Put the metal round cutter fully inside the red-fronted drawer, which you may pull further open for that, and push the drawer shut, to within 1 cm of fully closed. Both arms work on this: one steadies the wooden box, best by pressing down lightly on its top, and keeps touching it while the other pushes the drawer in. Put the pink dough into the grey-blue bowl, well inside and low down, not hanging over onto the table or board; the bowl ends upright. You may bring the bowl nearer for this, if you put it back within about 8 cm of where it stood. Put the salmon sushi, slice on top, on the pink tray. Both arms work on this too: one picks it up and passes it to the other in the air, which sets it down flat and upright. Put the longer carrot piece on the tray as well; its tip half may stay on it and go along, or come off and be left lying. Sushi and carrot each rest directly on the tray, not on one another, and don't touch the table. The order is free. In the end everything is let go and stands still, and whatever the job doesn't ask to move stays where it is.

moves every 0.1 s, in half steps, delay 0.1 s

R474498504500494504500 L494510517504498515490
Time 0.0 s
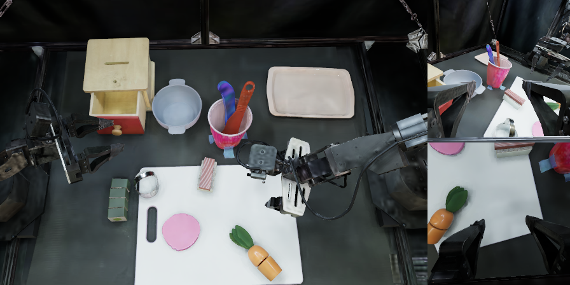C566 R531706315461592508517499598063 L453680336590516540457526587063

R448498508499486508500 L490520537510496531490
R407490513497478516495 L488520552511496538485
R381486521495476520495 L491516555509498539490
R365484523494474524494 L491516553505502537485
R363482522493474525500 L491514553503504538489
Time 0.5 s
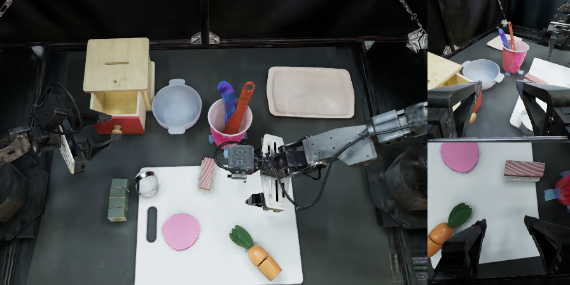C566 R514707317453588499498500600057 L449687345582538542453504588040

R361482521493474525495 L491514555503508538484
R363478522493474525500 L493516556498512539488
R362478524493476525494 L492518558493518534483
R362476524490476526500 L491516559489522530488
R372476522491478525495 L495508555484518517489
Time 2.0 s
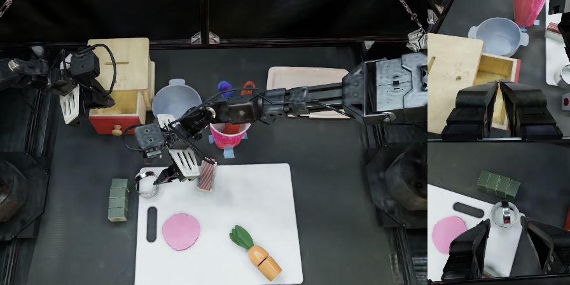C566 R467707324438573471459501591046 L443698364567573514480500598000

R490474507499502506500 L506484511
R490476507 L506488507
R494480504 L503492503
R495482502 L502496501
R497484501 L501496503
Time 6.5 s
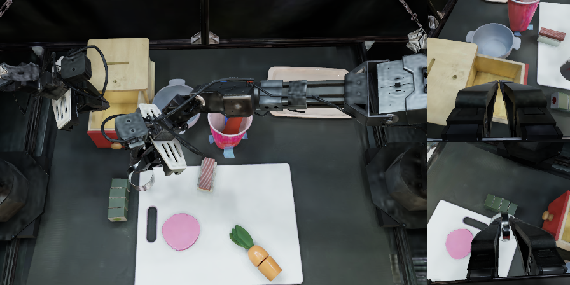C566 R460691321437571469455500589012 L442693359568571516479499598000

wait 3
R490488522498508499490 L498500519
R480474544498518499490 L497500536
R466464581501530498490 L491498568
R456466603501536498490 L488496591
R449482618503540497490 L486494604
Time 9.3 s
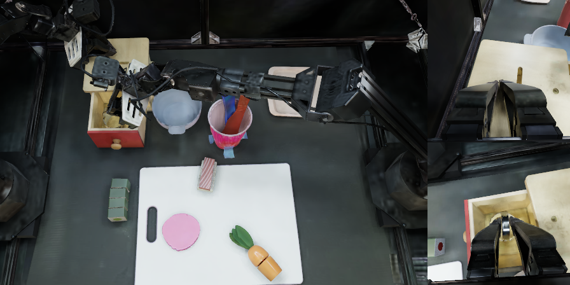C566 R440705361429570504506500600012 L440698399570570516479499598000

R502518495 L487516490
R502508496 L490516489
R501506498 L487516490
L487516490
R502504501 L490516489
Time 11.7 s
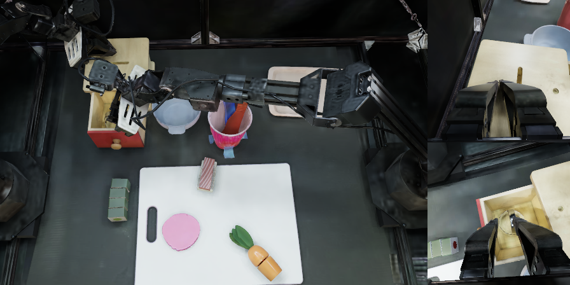C566 R442700351432572514522502598022 L440698399570570516479499598000

R507476391508530506492 L490516489
R506506417510534507491 L487516490
R506536442510538507494 L487516490
R504560471511534505495 L490516489
R502584495508532501500 L487516490
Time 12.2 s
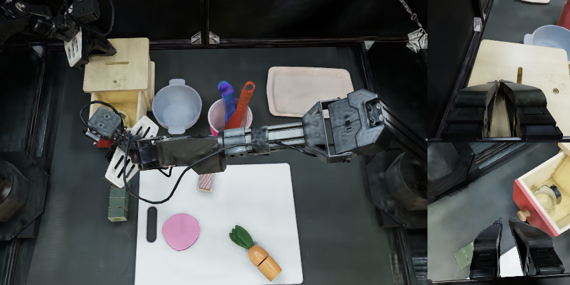C566 R444706332436569533548503587006 L440698399570570516479499598000

R501566507508524501500 L487516490
R496540509505518502500 L487516490
R493520506505510502496 L490516489
R493510501504506502500 L487516490
R492500523 L487516490
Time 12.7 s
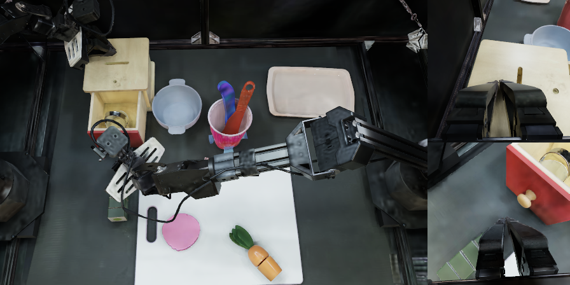C566 R445718333442569543560500580000 L440698399570570516479499598000

R491492549 L487516490
R489490569 L490516489
R490490585 L487516490
R490492585 L487516490
R492488582 L490516489
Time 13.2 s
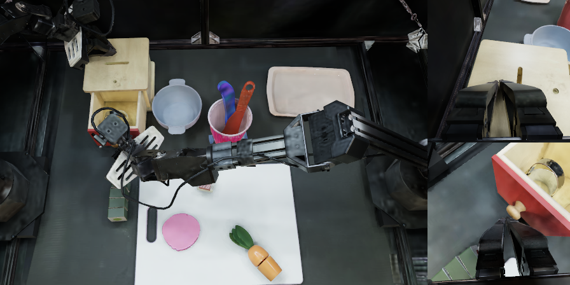C566 R444718343442569543560500580000 L440698399570570516479499598000

R491490584 L490516489
R490490585 L487516490
R491488584 L487516490
R492488582502504505500 L490516489
R493488569 L490516489
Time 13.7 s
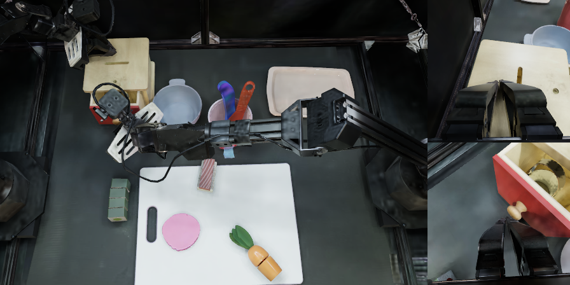C566 R442718358442569543560500580000 L440698399570570516479499598000

R494488557 L487516490
R495488546 L487516490
R494488537 L487516490
R495490526 L490516489
R495486520 L490516489
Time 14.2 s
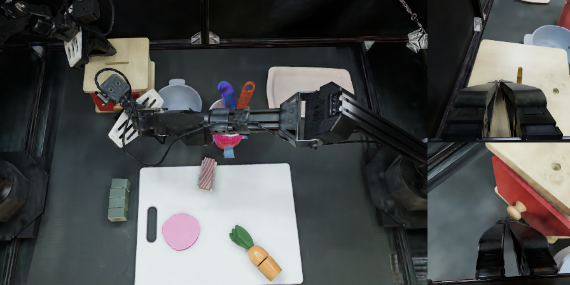C566 R442718365441568544560501580000 L440698399570570516479499598000

R495488515 L487516490
R495488515 L487516490
R497488516 L490516489
R497488516 L490516489
R499490513 L487516490
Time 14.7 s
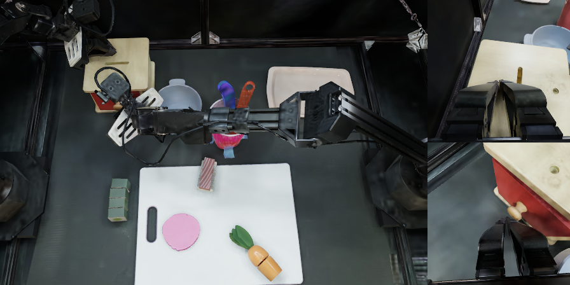C566 R442718365441568544560501580000 L440698399570570516479499598000

R500492511 L487516490
R499494506 L490516489
R499496502 L490516489
R499496502 L487516490
R499496502 L487516490
R501496503 L490516489
R499498502 L490516489
L487516490
L487516490
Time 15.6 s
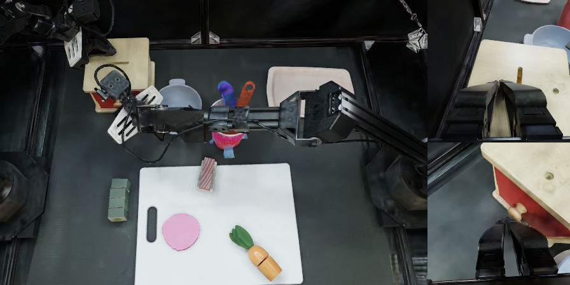C566 R441717366441567545560500580000 L440698399570570516479499598000

R501500503 L490516489
R503500503 L490516489
R501500503 L487516490
L487516490
R513494480 L490492489492494503514
R525488459 L490468489487486505507
R543478423498500499514 L507458464475484511506
R554466390498496499506 L532446442472486514500
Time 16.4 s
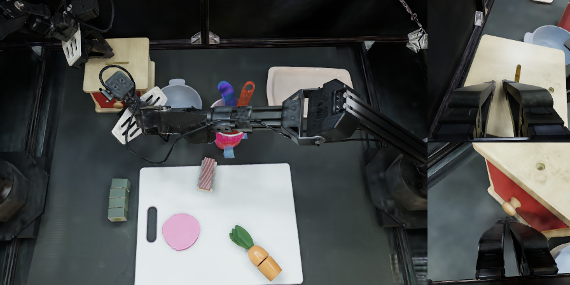C566 R447717366443568547564500577003 L439697397566574514470509595006

R569470360493494492506 L555460417469490519508
R584480356487496485500 L562476405467490525507
R599488367484500482510 L564488402471490531510
R608494377482504481508 L563488403476488535507
R609498378482504481511 L562492405484484536510
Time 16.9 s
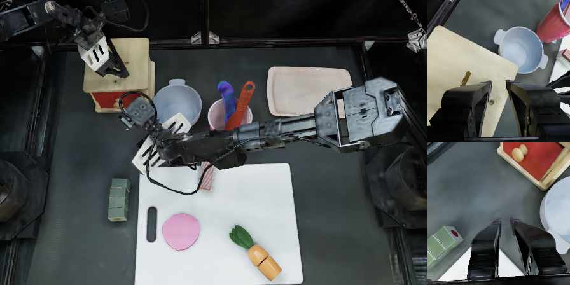C566 R464713341450576541564501577015 L453694377548588498453527584020

R611498379482504481508 L561500407489482539507
R612500377480504480512 L561512409496480538509
R614502378481504478508 L560520411503478538507
R616504379481504478512 L559528412512474536510
R616504379481504478508 L559532417519472535507
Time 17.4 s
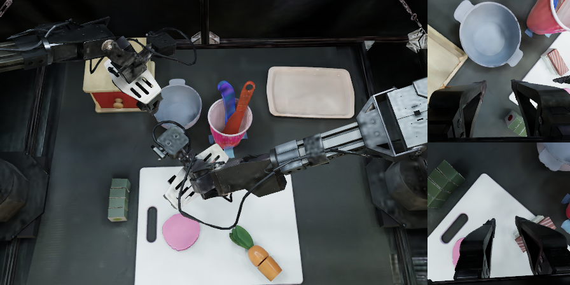C566 R487711319463587532568502573033 L467697355520598500430514570035

R618506380482504477512 L558534419529470528509
R619506382484504477508 L558534421535468520506
R620508385484504477512 L559530423542468510509
R622506384484504477509 L557528427545468503506
R614506393484502477511 L554524432545472492509
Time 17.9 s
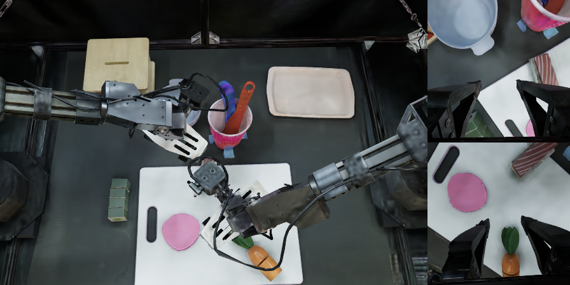C566 R509710296476595521573503569052 L480707335501596527412488546049

R608508401485502480507 L555522437546474486506
R586510425490502483506 L552518442542476479507
R569510443493500486500 L548514447539478476505
R556512459494500489500 L540508461530484476505
R549512465496500489500 L529502474524490480500
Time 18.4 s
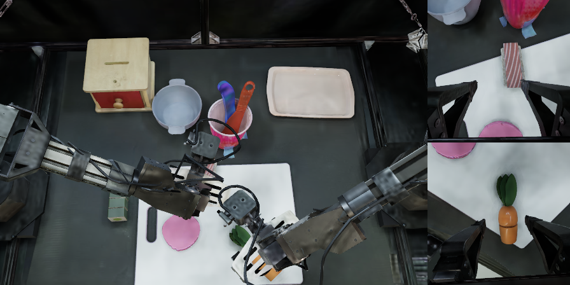C566 R523709282485598513575502566061 L491714320506584553403492523059

R538512473500498491500 L523494484518494484500
R530512483501496494500 L517492490515494487500
R523512488501496494500 L512488499509498491500
R520512489501498494500 L505486502505500494500
R520514489 L503484508
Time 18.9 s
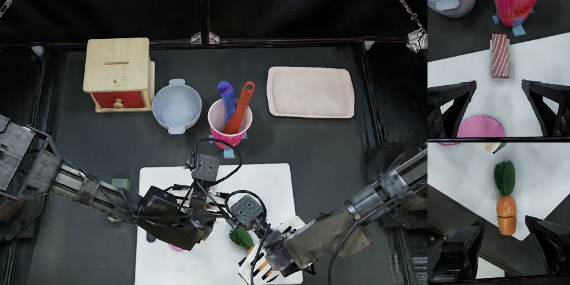C566 R526709280487598512575502566061 L494716317509579560402498518060

R519512491 L503486508
R517512492 L500486509
R511510494 L500486509
R507508499 L501486507
R504506500 L498488504
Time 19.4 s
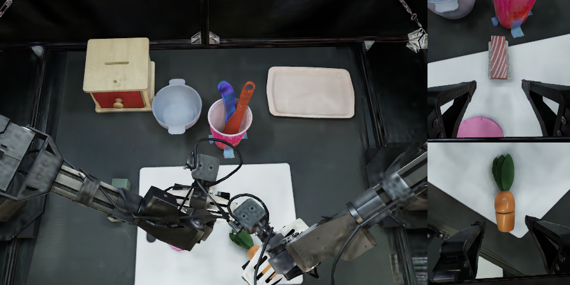C566 R528710279488599512574501567061 L494715317510579561402498519060

R502506501 L499490502
R502506501 L499492502
L497496501
hold
hold
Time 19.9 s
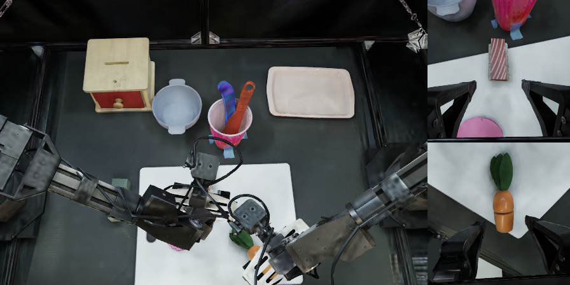C566 R528710279489599512574500567061 L494714317511578561402499519060

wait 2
R497516501 L501514512
R494536504 L503526523
R493546506 L504536530
R493544510502498501500 L503540532
R493536510 L499540526
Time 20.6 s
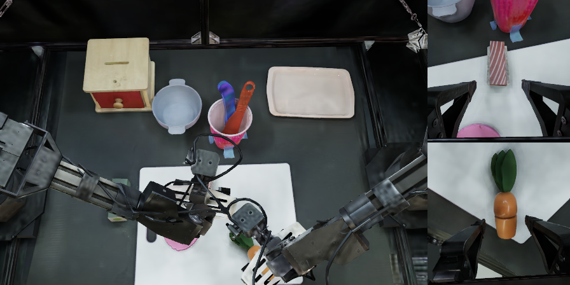C566 R528717279489599512574500568061 L495717321512578561402501519060

R493530510 L499536522
R493522510 L499532517
R492516512 L499530513
R493512510 L497526512
R495512511 L495524511
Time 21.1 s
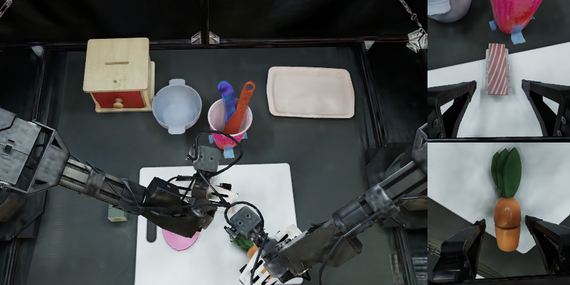C566 R527722279489599512573500568061 L496720323512578561402501519060

R496506509 L496522509
R494502508 L495520506
R496500509500502500460 L496518505500500504460
R497500507500502500460 L496518505502500505460
R497498507500502500460 L496518505500500504460
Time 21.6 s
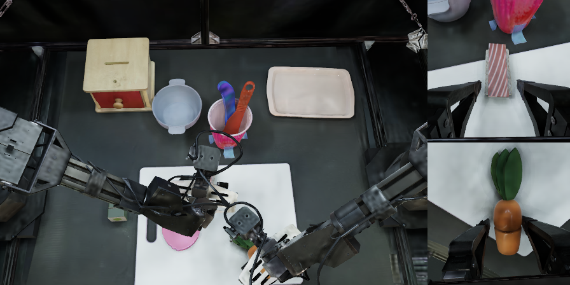C566 R527723279489599512573500568039 L496721324512578561402501519036

R497498507500502500462 L496516505500500504465
R498498505500502500462 L497516503500498504465
R498498504500500500462 L496514505500498504465
R499470502 L497486503
R500444500 L497458503
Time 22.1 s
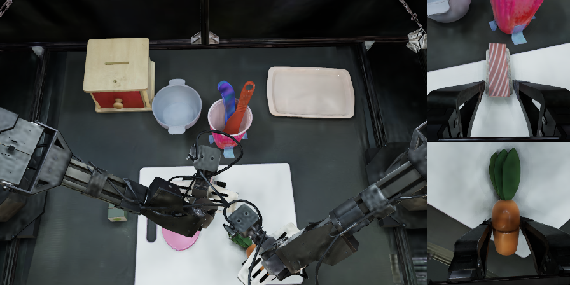C566 R527723281490599513574499567039 L495721324512578562402499519036

R495418498 L497434503
R488404492498500505490 L506410501
R490432493498500505490 L512430499499500493490
R490460493496498505490 L512458499499500493490
R491478491496498505490 L508478497
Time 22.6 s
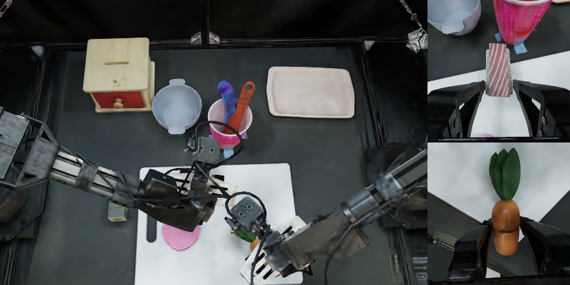C566 R528712281491599514574497567039 L494712325509578562402497518036

R490482493498500505490 L508480497
R489480495498500505490 L508480497
R489480495498500505490 L508486497
R492486494 L505492498
R495492498 L503496499
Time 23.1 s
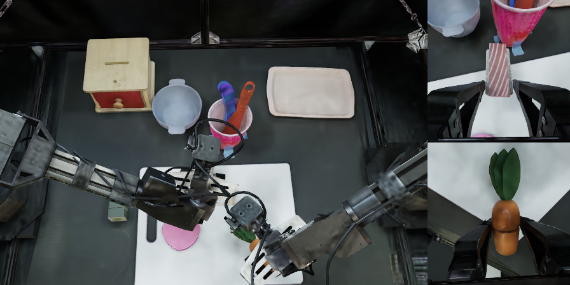C566 R527710281489599513574499567039 L495710325510578562402499518036

hold
hold
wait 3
R515502520500496500490
R532502541500492500490
R556506571500488500490
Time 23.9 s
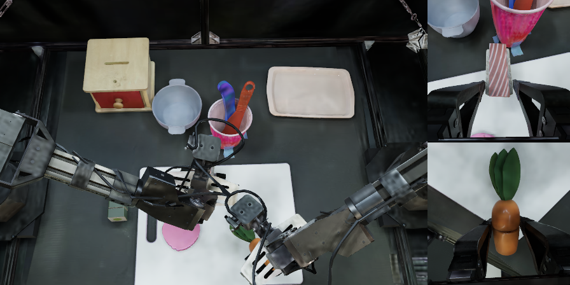C566 R528708283488599512572501569039 L495709325511578561402499519036

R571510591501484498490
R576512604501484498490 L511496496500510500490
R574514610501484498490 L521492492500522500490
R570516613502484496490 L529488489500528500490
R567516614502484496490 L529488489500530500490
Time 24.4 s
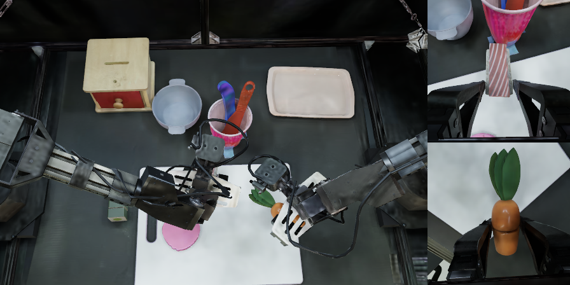C566 R542708305485598510562501578039 L498708324516579560404499528036

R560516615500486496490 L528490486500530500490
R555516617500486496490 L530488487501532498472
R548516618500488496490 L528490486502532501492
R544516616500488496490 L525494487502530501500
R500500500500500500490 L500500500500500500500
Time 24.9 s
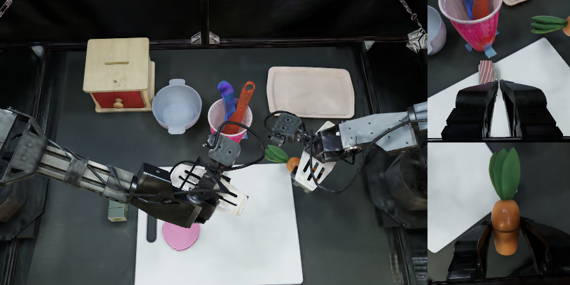C566 R551708332483598510550500586039 L505705321530578554413499550000

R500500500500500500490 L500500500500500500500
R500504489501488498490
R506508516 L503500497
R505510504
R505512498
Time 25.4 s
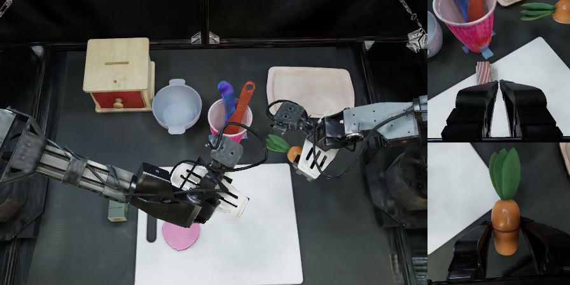C566 R550707332481598511551500586039 L505705321530578554413499550000

R504512495
R509512515497496497490 L494508495500498500514
R515514535498494495490 L487516494500494500512
R525516571498494495490 L481520494500492500520
R533518592499492493490 L477526492501492503512
R536518601496494494490 L475530493501492503518
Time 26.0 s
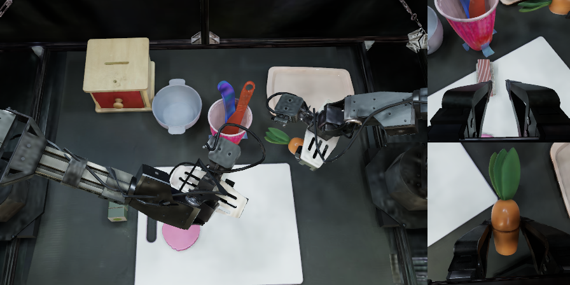C566 R553707343482598510543499590039 L504706320530578555412501547022

R536520601496492494490 L472532494502490505513
R529516601495492496490 L469536495502490505518
R524512603497492497490 L472536494502490505513
R523512605496492498490 L473540497502490505518
R526514604496492498490 L473542497503492508513
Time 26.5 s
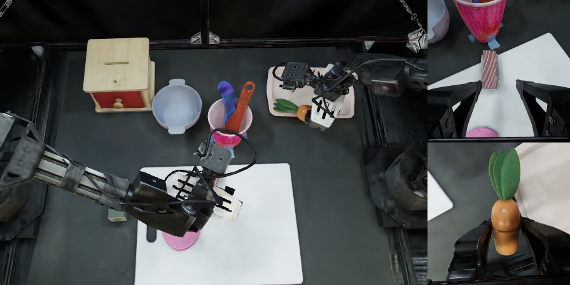C566 R560710366485599508534498594039 L500709319526578556408502540051

R523534589496496498490 L477552507503494508509
R518550576496498498490 L482558516503496508500
R509558548 L491562525502498505500
R503556528 L495560531502498505500
R501546513 L494552532502496505500
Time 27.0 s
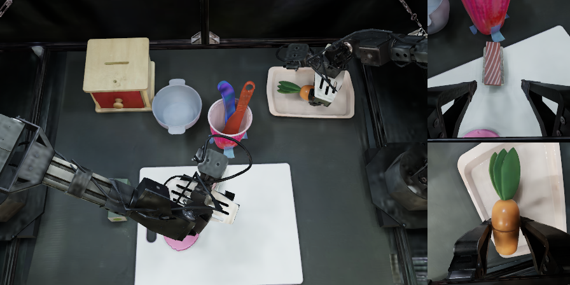C566 R564719381485599506531498595039 L500716320525578557408501539059

R500536504 L493546530502496505500
R503528499 L492540523502498505500
R506524496 L490534517502498505500
R507520494496502498514 L488530512502498505500
R507514494496502498514 L486526511501498507500
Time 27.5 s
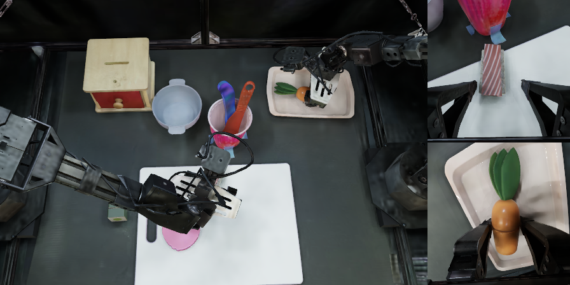C566 R563723383485599507531498595039 L501720323525578557408502539059

R506510492496502498512 L485524509501498507500
R506510492 L485522509502498505500
R506510492 L486522507502498505500
R506510492 L486522507502498505500
R505508494 L489516506
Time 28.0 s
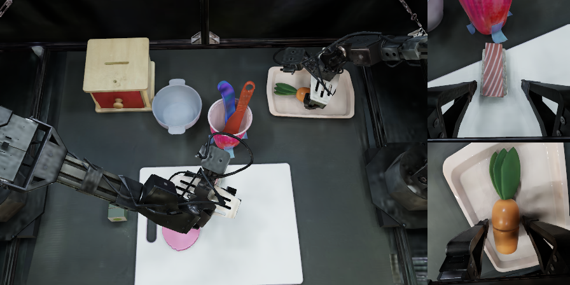C566 R563724382485599506531498595051 L500722324524578557408500539059

R504474495 L493510506501498503460
R503440497 L496506505501498503460
R499414502 L497474503499498502460
R494402508 L500444500500500500465
R494432508 L503420499499500497465
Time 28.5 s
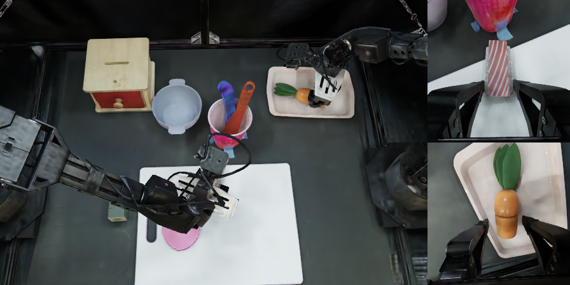C566 R564714380486599504531500595051 L497722325520579558407496537036

R494462508 L510402498498500495465
R494482508 L512426497498500495490
R493484510 L512454497499500493490
R493486510 L512472497499500493490
R495490506 L512476497498500495490
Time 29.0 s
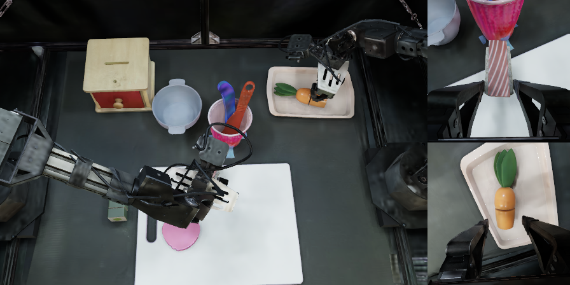C566 R564710381486599505531500595051 L497712325520579559407496537036

R498494505 L513476495498500495490
R498496504 L513476495499500493490
L510480498
L505488498
L503494499
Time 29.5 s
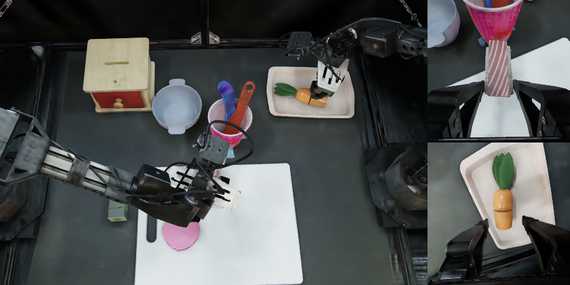C566 R564710382485599506531499595051 L498710325521578558407498537036

hold
hold
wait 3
R486494476499490508500 L512496492500514500490
R474488455497480516500 L526490485500526500490
R459482420496468524500 L534484482500534500490
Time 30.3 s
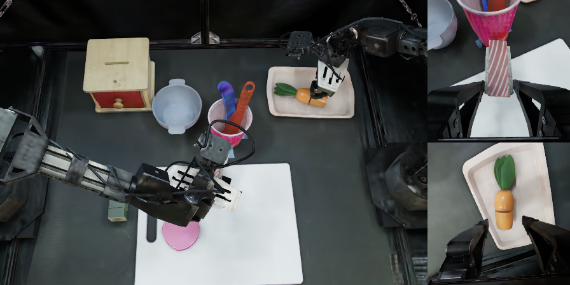C566 R562708380481598505527500596051 L501708324526578557410499543036

R449478394494460532500 L534486482499536502490
R442478380493456536505 L537484481500536500490
R443476378493456536505 L538482480500534500490
R443476378493456536505 L537482481498534499490
R443478378491456535500 L537480481498534499490
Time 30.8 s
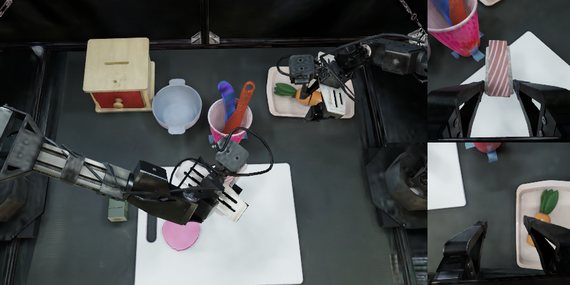C566 R550701357456589492492504600057 L508705319540579548426497567036

R445478379491456535500 L535482485498532499490
R445478379491456535500 L534482487498530499490
R450480386491458531500 L529486489498524499490
R454482392490462528500 L525486489497520497490
R466490415490472522505 L519490491498516499490
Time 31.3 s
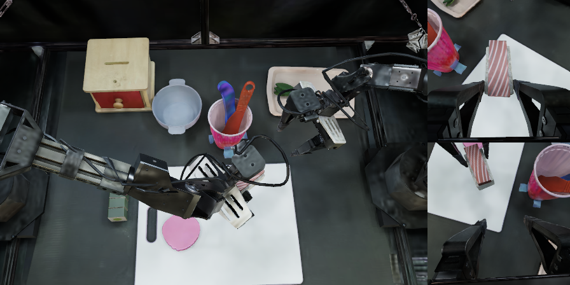C566 R537694334439574472458500591058 L515702316549579537442497582036

R477496435492480514500 L516490494498512499490
R486502454492486507500 L513494495498510499490
R491508461494488504500 L511494496498508499490
R497510472493492501500 L507496499
R502512481495496498500 L504498500
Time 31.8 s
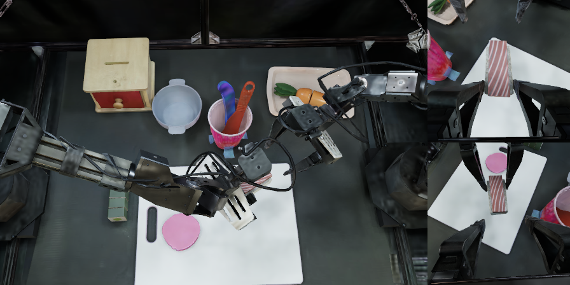C566 R532692326435567463448497585062 L517701315551579533449497586036

R506514487495498496500
R505514489495498496500
R506514487495498496500
R507514490496498494500
R506512492
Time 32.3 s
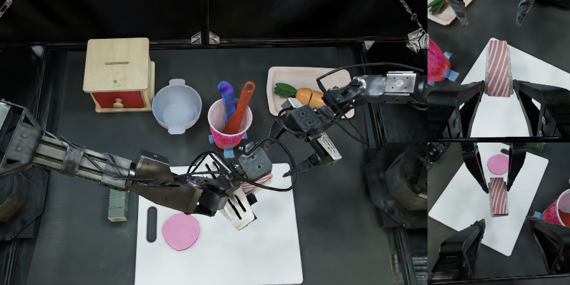C566 R532693325436567462448498585062 L518701315552579533449498586036

R502508495
R502504496
hold
hold
hold
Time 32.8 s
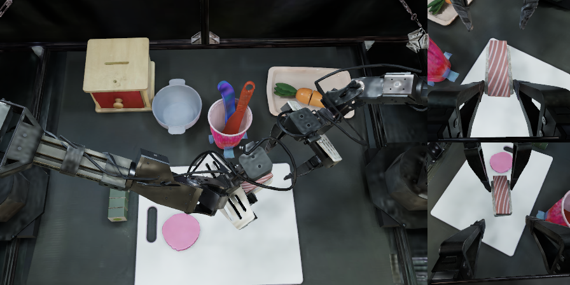C566 R533693324437568462447499585062 L518701315552579533449498586036

R494510495
R485520489500502500500
R476530480499504502495
R469536475501504503495
R474532480500504500495
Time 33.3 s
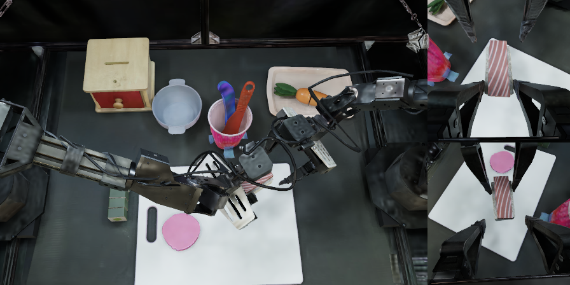C566 R529698321437568462448500586058 L518701315552579533449498586036

R479524484
R486516492
R489512495
R492504499
R496500500
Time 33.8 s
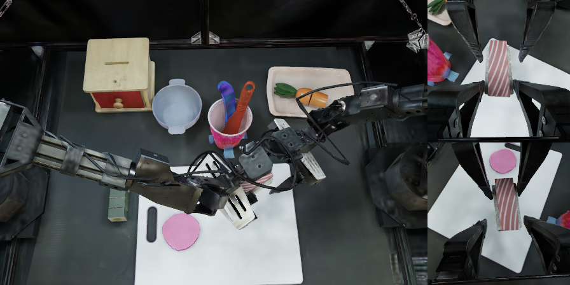C566 R527703319437568463450501586056 L518701315552579533449498586036

R496496500501500503460
R497496501501500503460
R497496501501500503460
R498496499501500503465 L498500504
R498496499501500503465 L498500504
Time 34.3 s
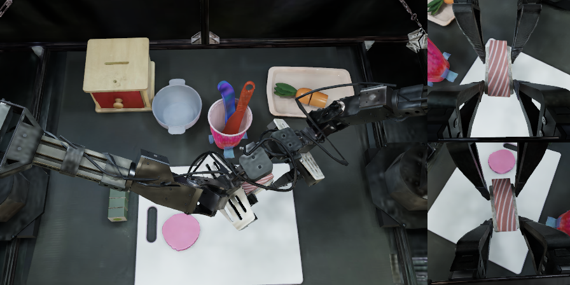C566 R526703319436568463450500587036 L518701315552579532449498586036

R498498499502500501465
hold
hold
hold
hold
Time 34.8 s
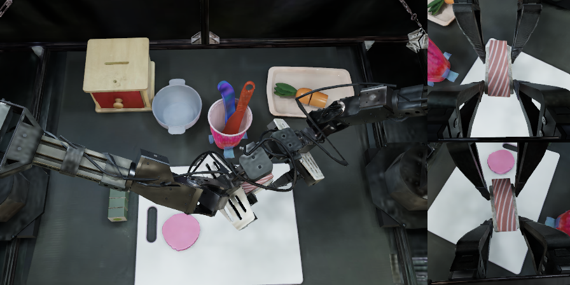C566 R526703319436568464451500587036 L518701315552579533449498586036

L499500502500500500519
L499500502500500500519
L499500502500500500516
R500498504
R500498504 L500500496
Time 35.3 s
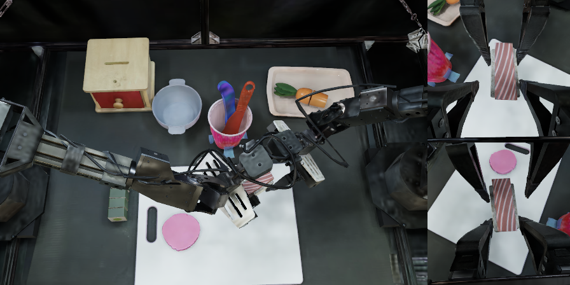C566 R526702318436568463449499586036 L518701316552579533448498586054

R500498504 L500500496
R500500504 L500500496
R524500520 L493490490
R549500533 L486482487
R575504562500508500490 L481474485
R589506579500512500490 L477476483
